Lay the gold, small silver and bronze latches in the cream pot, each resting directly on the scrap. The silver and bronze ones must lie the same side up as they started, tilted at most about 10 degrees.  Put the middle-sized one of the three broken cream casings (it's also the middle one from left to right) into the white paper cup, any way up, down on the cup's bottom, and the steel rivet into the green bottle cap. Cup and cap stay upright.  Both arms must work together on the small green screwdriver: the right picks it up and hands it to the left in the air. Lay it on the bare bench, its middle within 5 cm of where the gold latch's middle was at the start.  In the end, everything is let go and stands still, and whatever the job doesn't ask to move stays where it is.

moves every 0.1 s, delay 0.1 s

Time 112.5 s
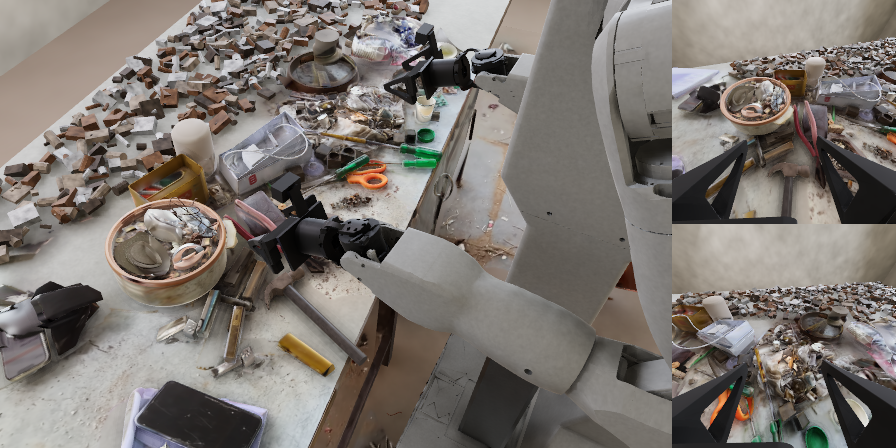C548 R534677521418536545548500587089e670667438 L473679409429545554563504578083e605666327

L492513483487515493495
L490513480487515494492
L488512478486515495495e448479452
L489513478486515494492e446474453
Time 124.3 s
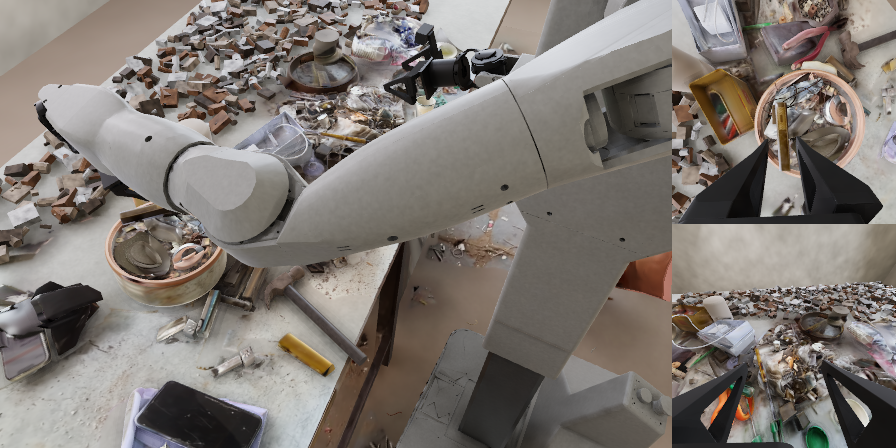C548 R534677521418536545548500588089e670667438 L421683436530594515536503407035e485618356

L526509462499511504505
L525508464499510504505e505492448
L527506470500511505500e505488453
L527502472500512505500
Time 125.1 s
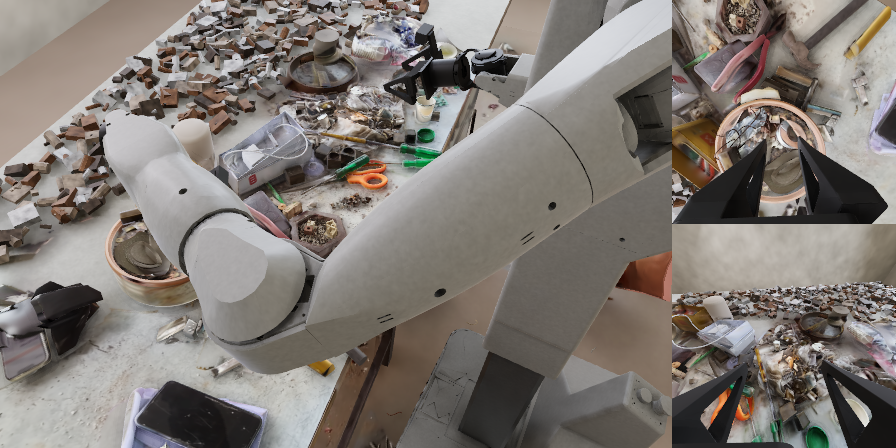C548 R534677521418536545548500588089e670667438 L442688415521597507506506400040e491616323

L529509470499512504500
L527507473500511504500
L528508473500511504500
L528510472500511504500
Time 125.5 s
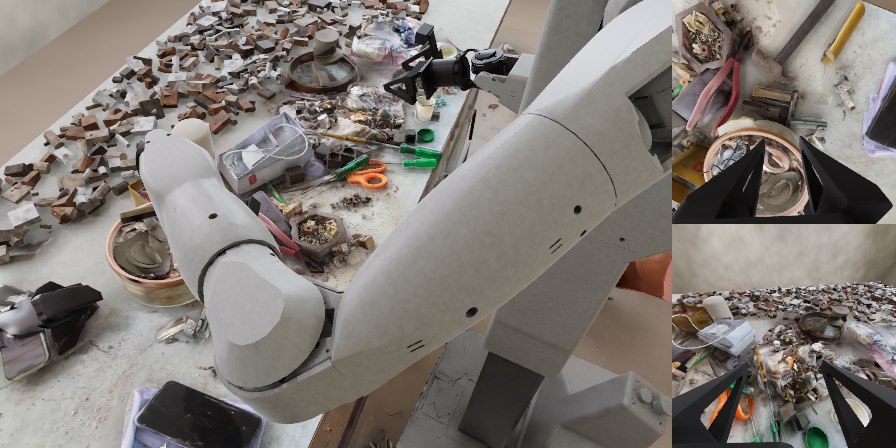C548 R534677521418536545548500588089e670667438 L453691406517599504490506401043e496614311

L529511471500511504500
L529511472500511503500
L528511472499511503500
L527512473499511504500
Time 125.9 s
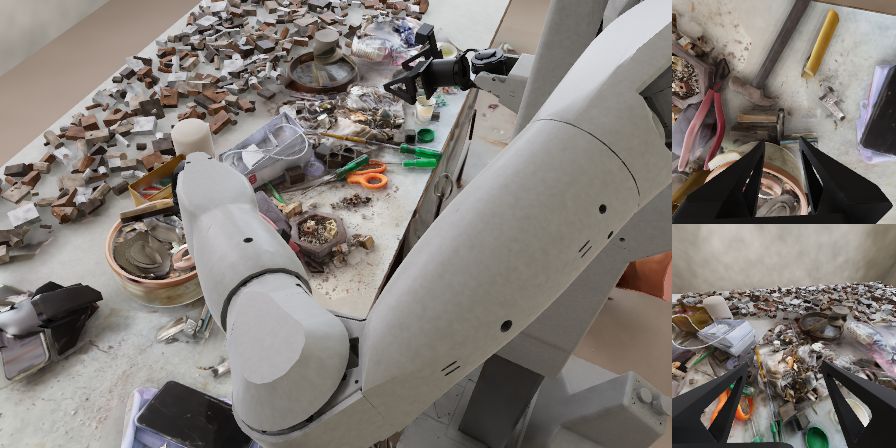C548 R534677521418536545548500588089e670667438 L463695397513599502476505403043e501611302

L528512473500512504500
L529512473500511504500
L529512472499511503500
L529511472499511503500
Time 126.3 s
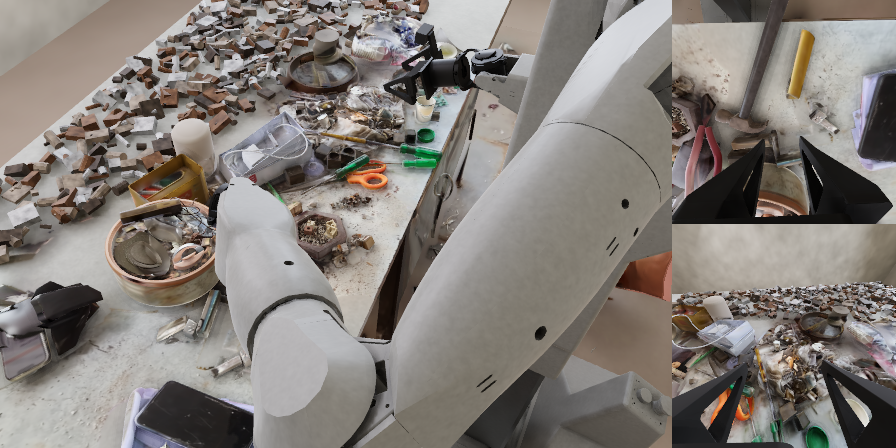C548 R534677521418536545548500588089e670667438 L475701387506600501459503409043e508607292

L528511474500511504500
L518506482500507502500
L515507483499506502500
L513507486500506503500
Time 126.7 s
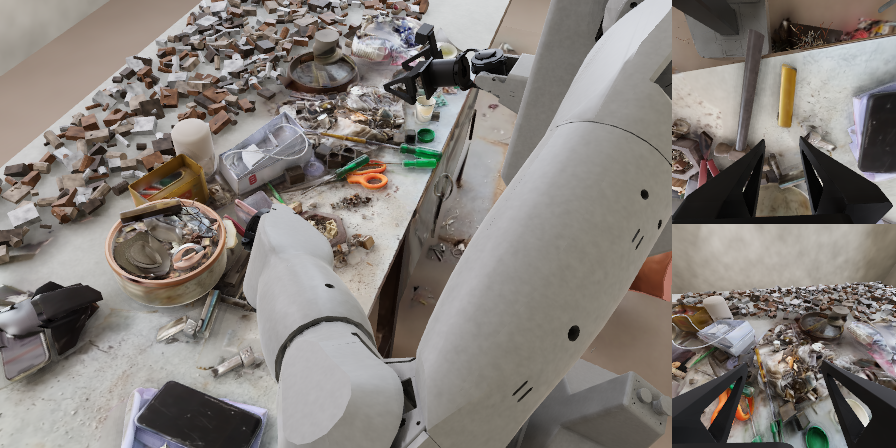C548 R534677521418536545548500588089e670667438 L484705380503600500449502414043e512604286

L515507487500507503500
L517508486499506501500
L509506489499504501500
L503505495
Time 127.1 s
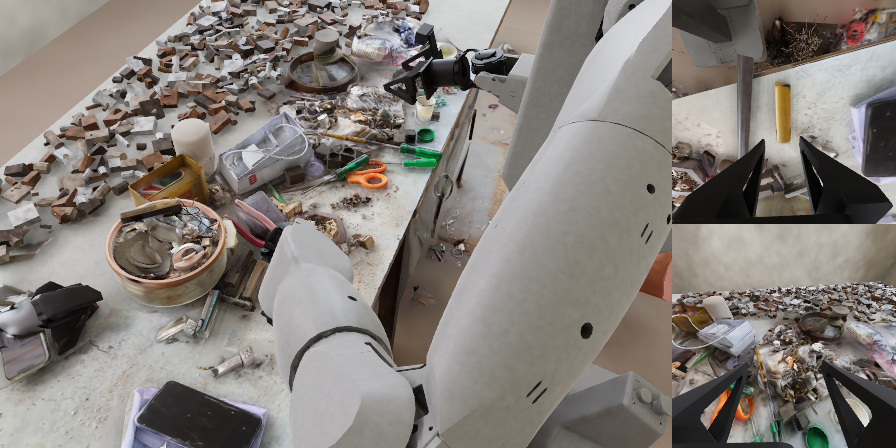C548 R534677521418536545548500588089e670667438 L489708376501600500441500419043e515603284

L501506497
L501507498
L501508498e497498502
L501508498e496498502
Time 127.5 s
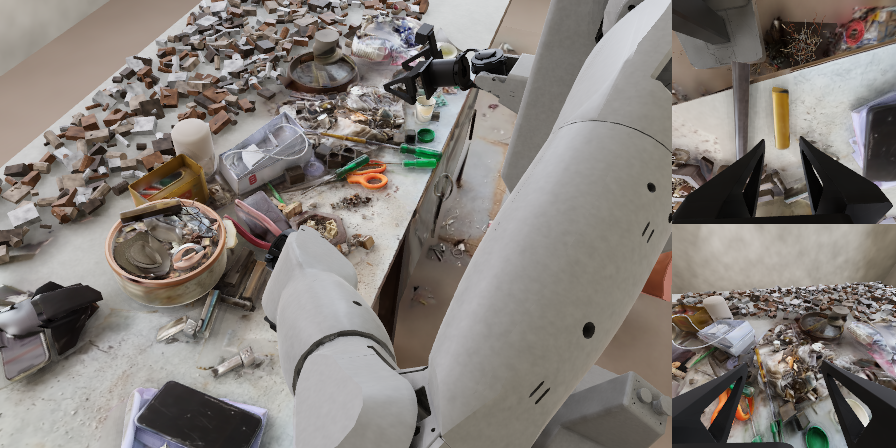C548 R534677521418536545548500588089e670667438 L491711374501600499441500419043e515603283

L497505501
L491501505
L495500503
L498500502
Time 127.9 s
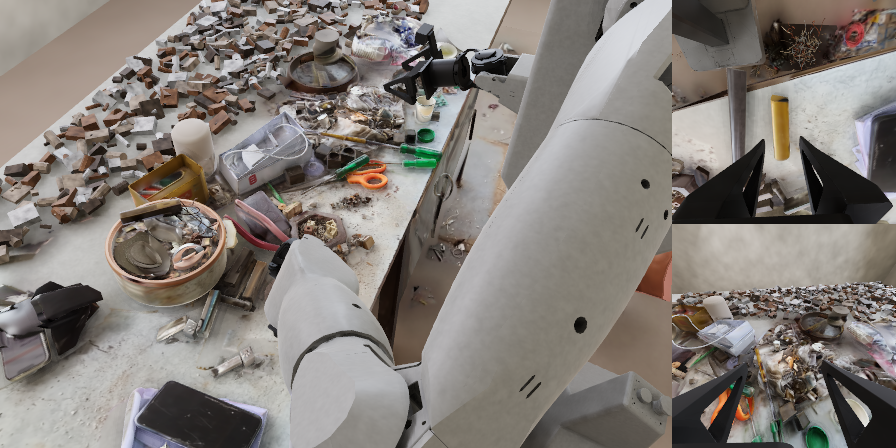C548 R534677521418536545548500588089e670667438 L491713374501600499441500419043e514603284

L498499501
L498499501
L498499501
L498499501
L498499501
hold
L498508502
L497516503500499500500
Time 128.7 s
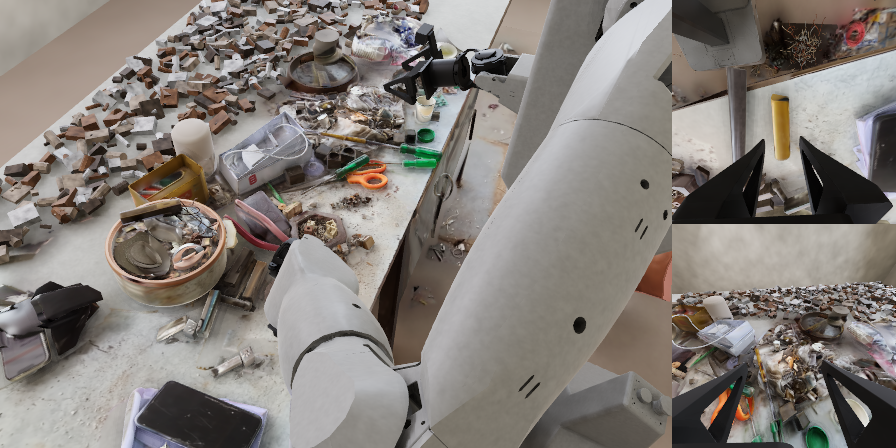C548 R534677521418536545548500588089e670667438 L490714374500600500441500419043e514604285

L498520504
L502520503
L504516500
L503512499
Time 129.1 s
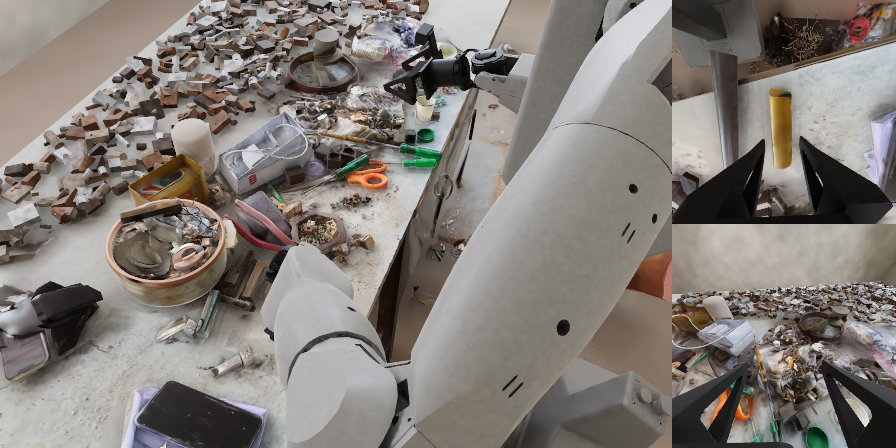C548 R534677521418536545548500588089e670667438 L489720375500600500442500419043e513607287

L502506499500500500460
L501503500500500500460
L502502499500500500471
L502502499500500500484
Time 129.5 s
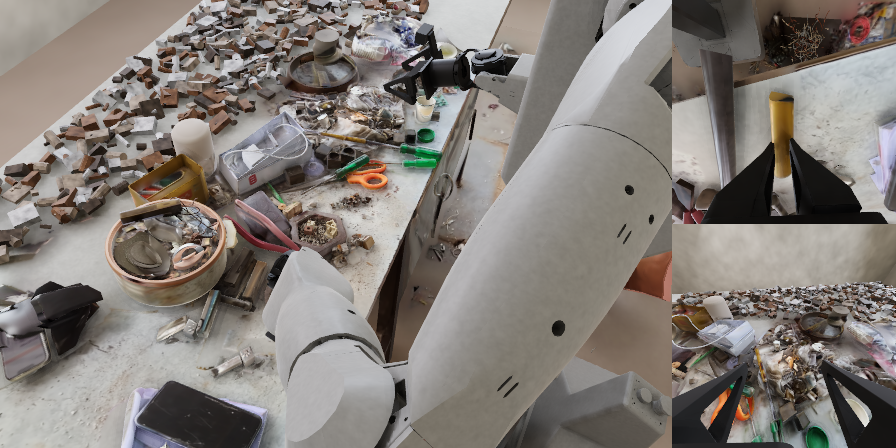C548 R534677521418536545548500588089e670667438 L489722375499600500442500419017e513608287

L502501499500500500484
L502501499500500499484
L502501499
L502501499
L502488499
L502474499
L500457500
L493447499
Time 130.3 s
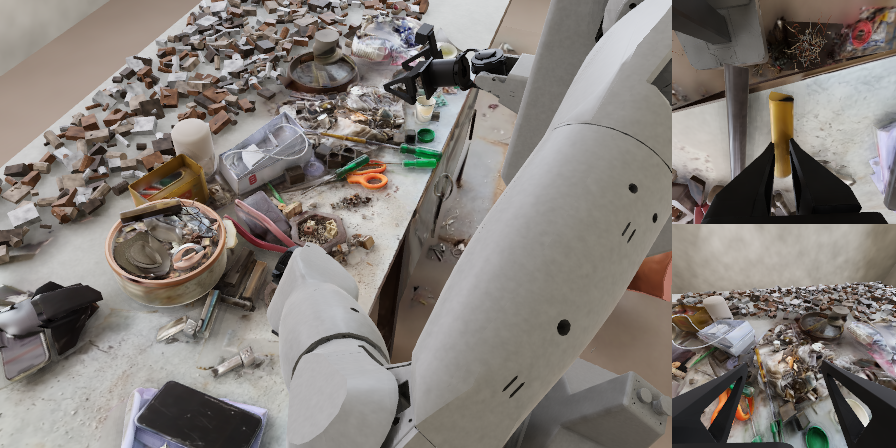C548 R534677521418536545548500588089e670667438 L493716375502600500442501419017e514604285

L489440501
L491440501
L495463499
L495484499
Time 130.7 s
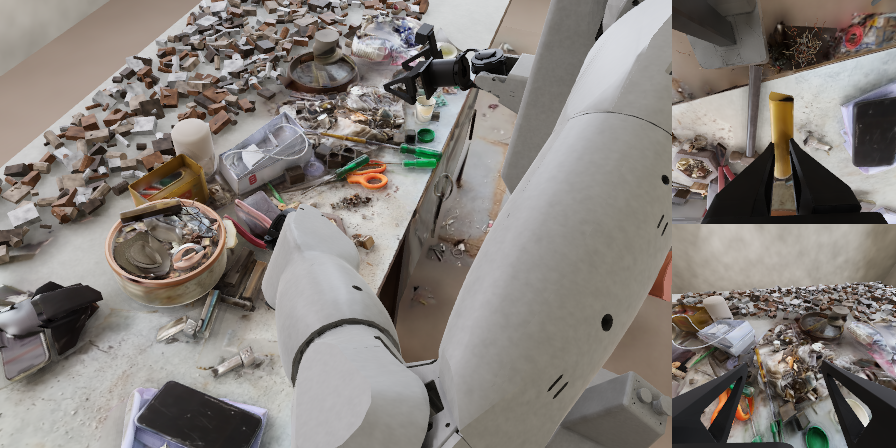C548 R534677521418536545548500588089e670667438 L490695376501600501442501418017e515596281

L495496499
hold
L498499501
L498498501
L499498501
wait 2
L488498509500495500490
L476495518500489500490
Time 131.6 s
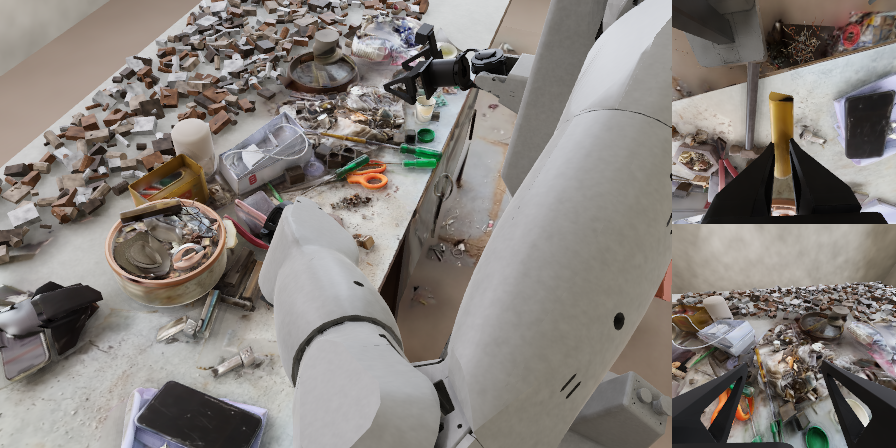C548 R534677521418536545548500588089e670667438 L490695375501600500443500418017e515595281

L468493525501488501490
L466491528501488502490
L468493525501487501490
L470494524501488501490
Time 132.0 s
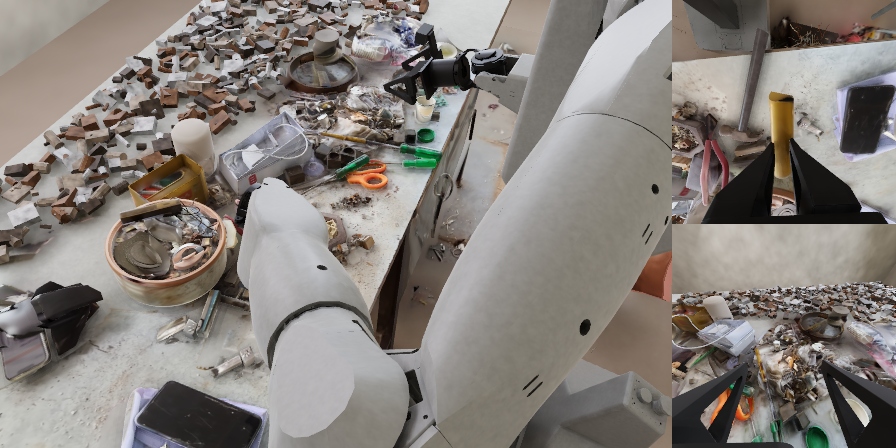C548 R534677521418536545548500588089e670667438 L479693382501600499457500410017e510599286

L469493525501488501490
L468493525500487501490
L468493525501487501490
L468492526501487501490
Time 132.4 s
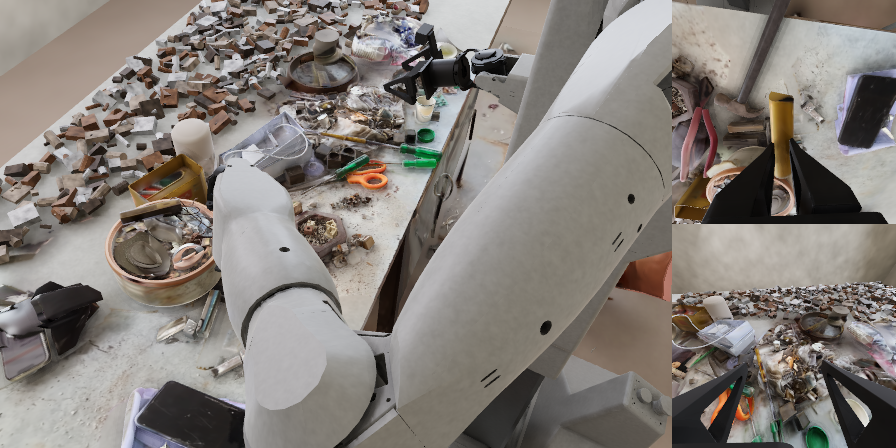C548 R534677521418536545548500588089e670667438 L468691390501600499474499404017e505604294

L468492526501487501490
L469493525501488501490
L470493526501488501490
L469494525501487501490
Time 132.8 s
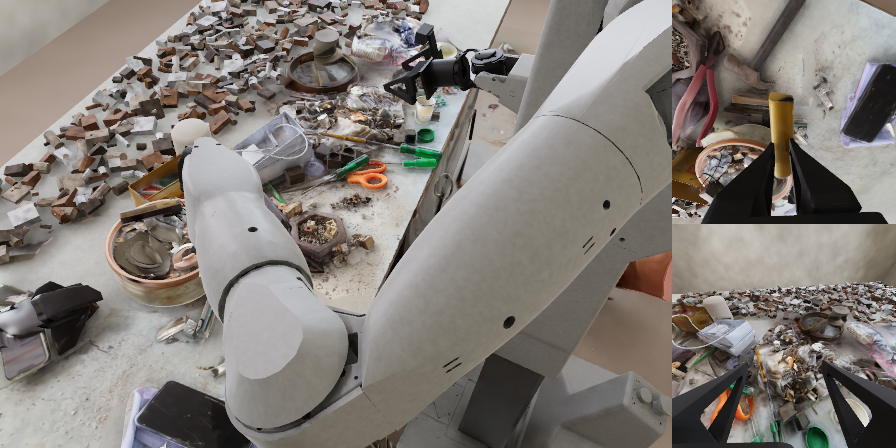C548 R534677521418536545548500588089e670667438 L455689400501600499493499400017e499610304

L469495524501487501490e490517528
L469495525501487501490e491517530
L470498526501487500490
L475503523500488499490
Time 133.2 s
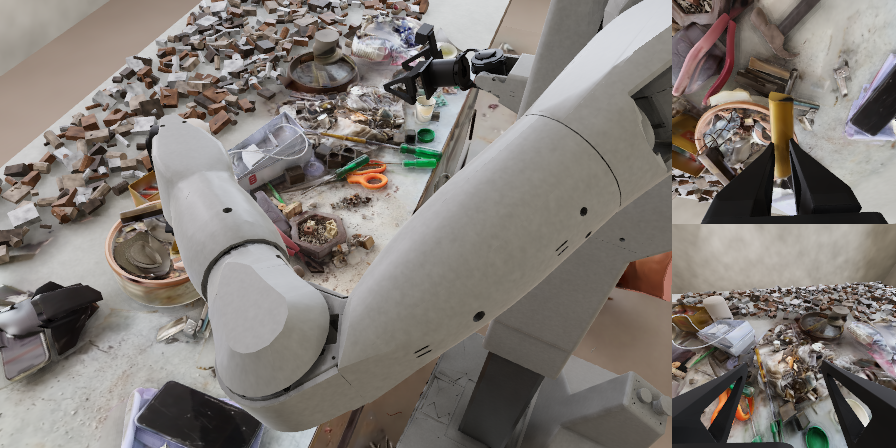C548 R534677521418536545548500588089e670667438 L442687408499600500512500401017e495615315

L472500525500488500490
L468496527501487501490
L468493527501487501490
L470496526501486500490
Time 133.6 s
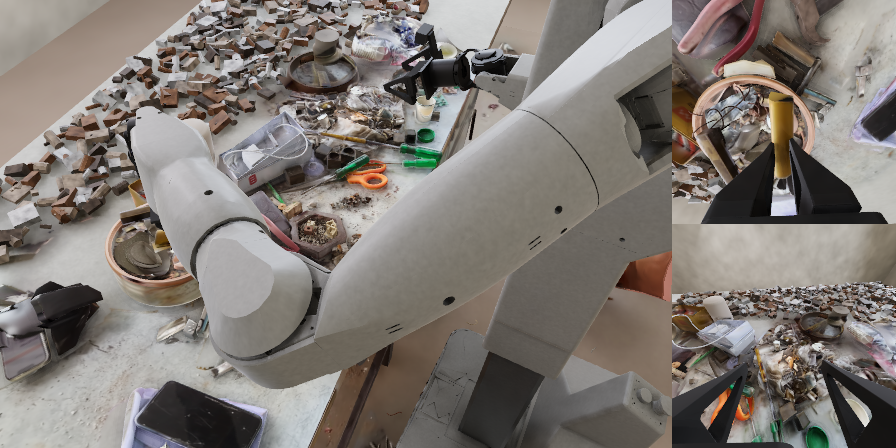C548 R534677521418536545548500588089e670667438 L433688415500600499526499404017e491618325

L470501526501485500490
L477502520501489500490
L487513514500495500490
L492525508
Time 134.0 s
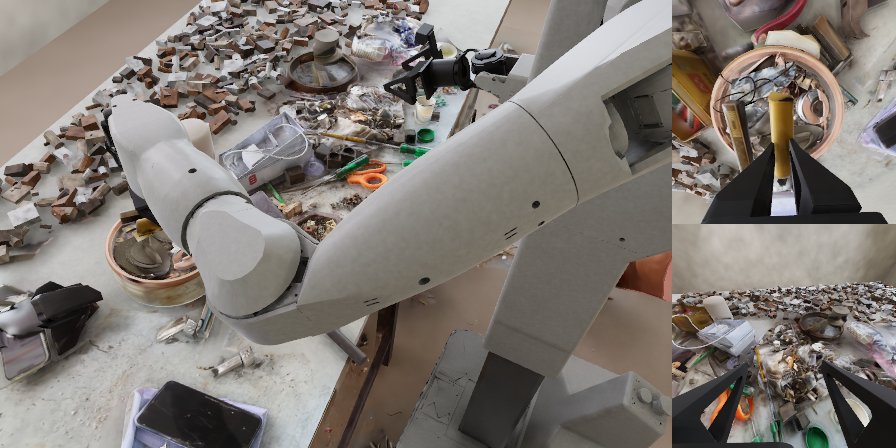C548 R534677521418536545548500588089e670667438 L424689423500600500542500409017e489620337

L494526502
L499521500
L501511500500500500517
L500504501500500501517
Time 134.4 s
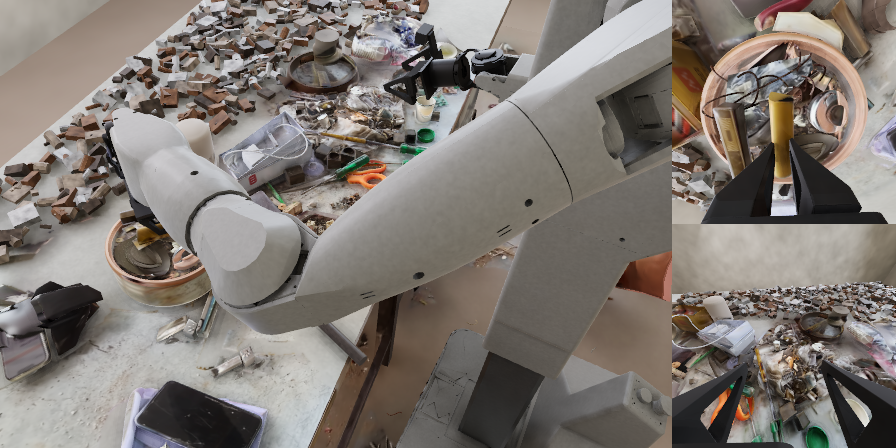C548 R534677521418536545548500588089e670667438 L422698424500600499544499410018e489623341

L499500500500500501515
hold
hold
hold
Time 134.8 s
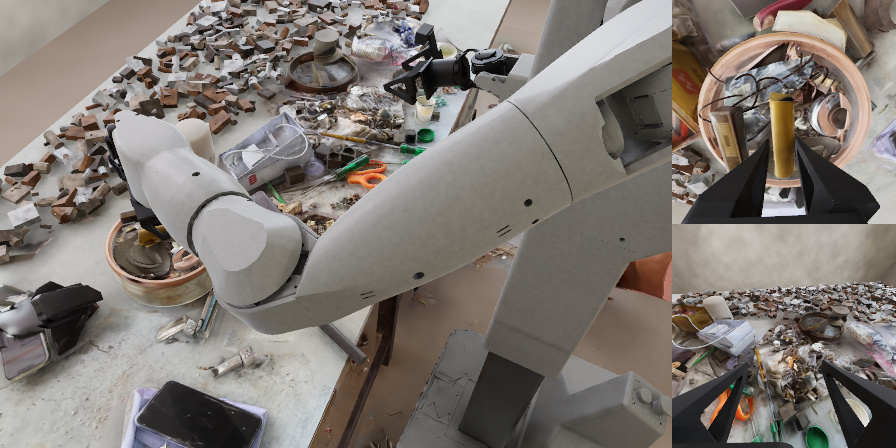C548 R534677521418536545548500588089e670667438 L422698424500600499543500410032e489623341

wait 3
L500488500
L499475500
L499466500
L495462499
L495476498
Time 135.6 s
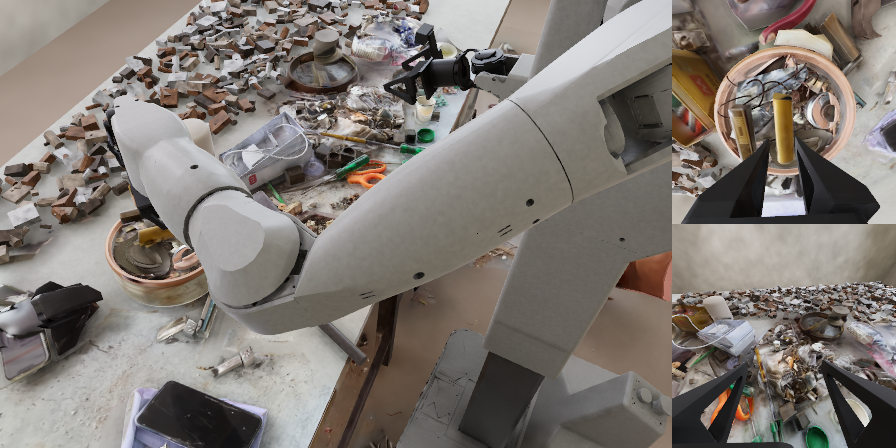C548 R534677521418536545548500588089e670667438 L422688425500600499542500409032e488621340

L498491498
hold
L502503498
L502503499
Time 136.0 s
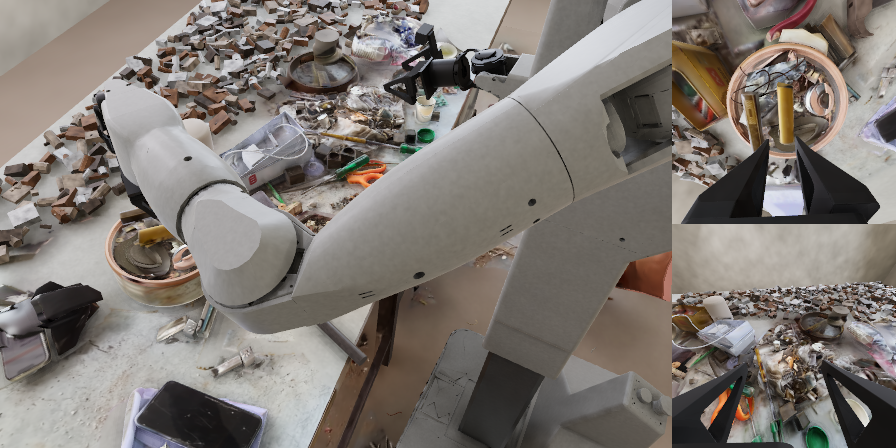C548 R534677521418536545548500588089e670667438 L421684425499600500542501409032e487619339

L501502499
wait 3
L510502488500499499505
L520503477500498499505
L524505467
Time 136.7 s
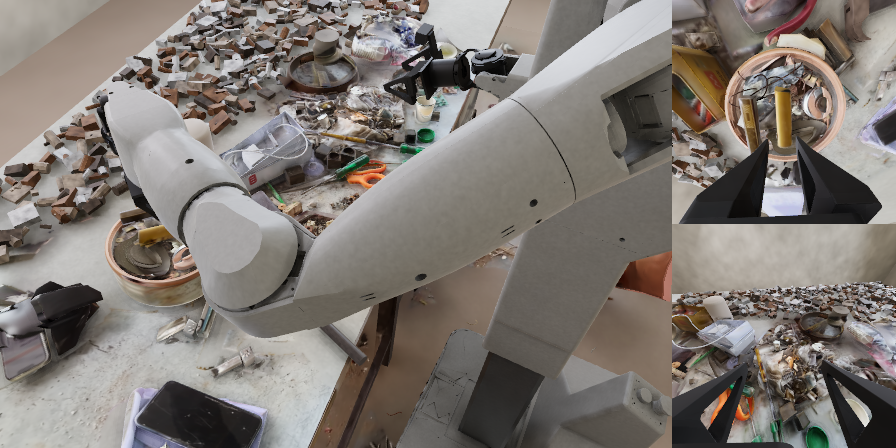C548 R534677521418536545548500588089e670667438 L424685424500600500543501410035e488619337

L513504473
L513502475500498500506
L517501475501497500506
L524501473
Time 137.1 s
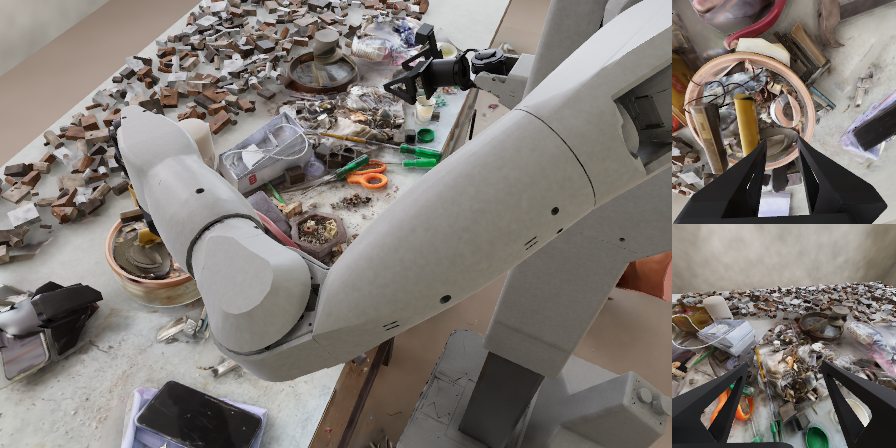C548 R534677521418536545548500588089e670667438 L433687414501600501545500411041e492618323

L515504475
L513506473500498500505
L517507474501497500505
L524507473
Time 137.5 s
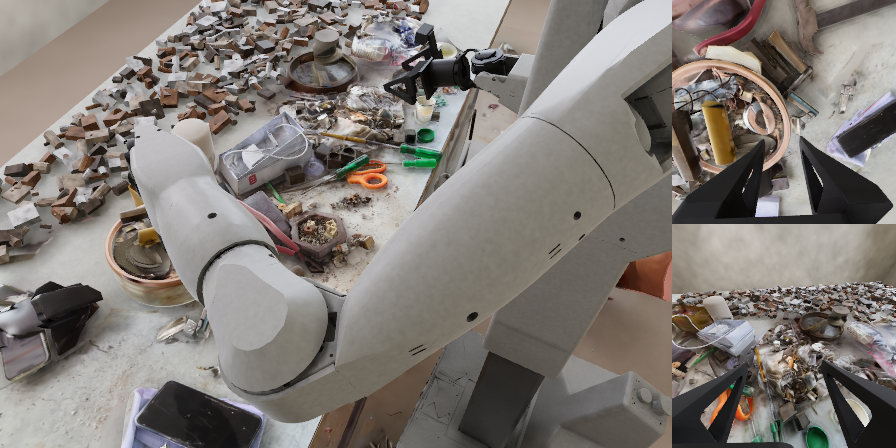C548 R534677521418536545548500588089e670667438 L440689405501600502547501412045e497616313

L516507476
L513510476499498500500
L516512476500497500500
L522514474
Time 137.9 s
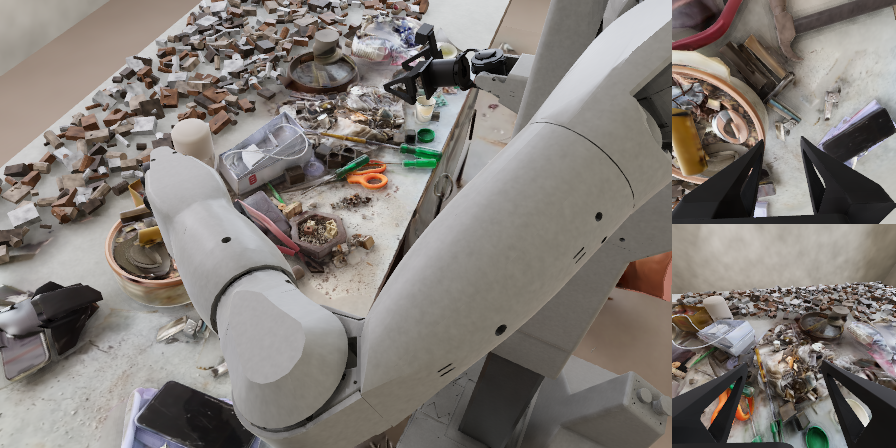C548 R534677521418536545548500588089e670667438 L446692396501600501549501413046e501614305

L517512478
L514513476499498499500
L516515478
L520517476501498500500
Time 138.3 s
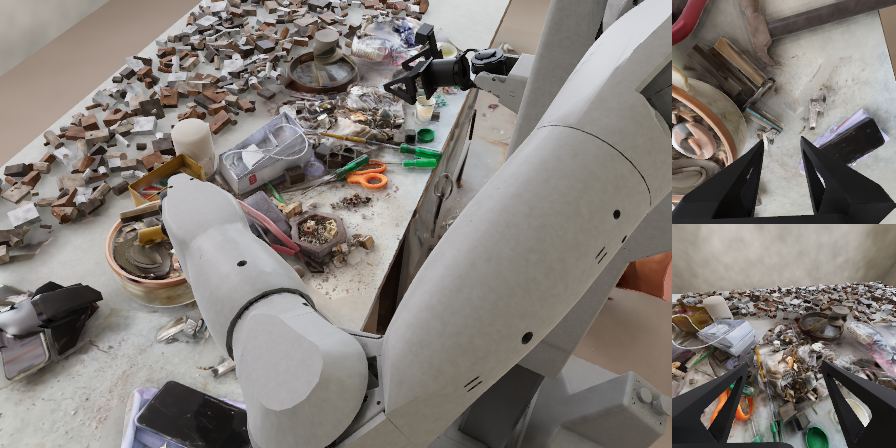C548 R534677521418536545548500588089e670667438 L453698388502600502551501414046e505611297

L515514479
L514514478
L513514482500499499500
L513513484
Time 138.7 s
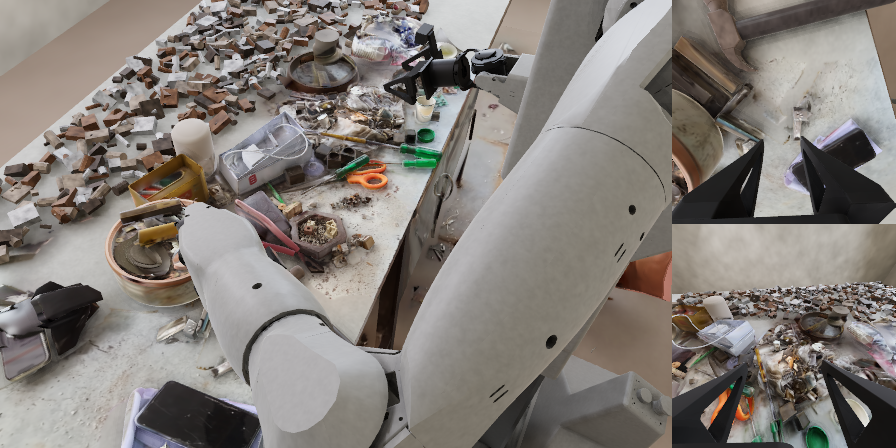C548 R534677521418536545548500588089e670667438 L460704380502600502552501415046e509609292

L511512484500498499500
L508509487
L504508493
L502509497
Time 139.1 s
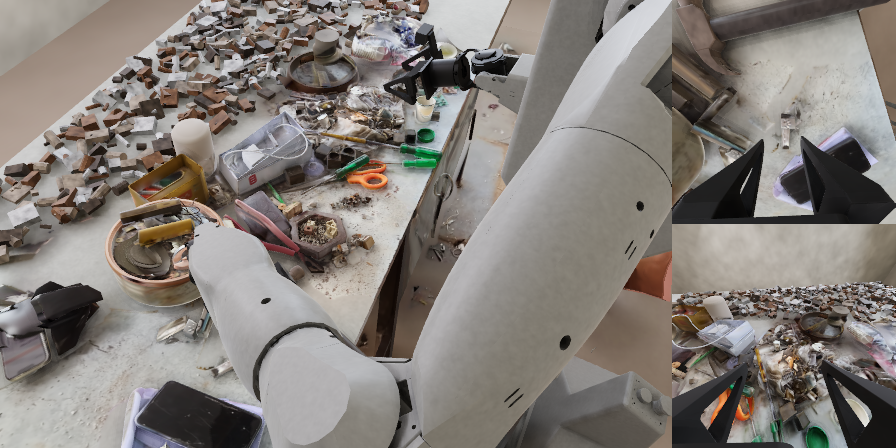C548 R534677521418536545548500588089e670667438 L463708376504600502554500416046e511608289

L501509499
L500509498
L500508499
L500508501
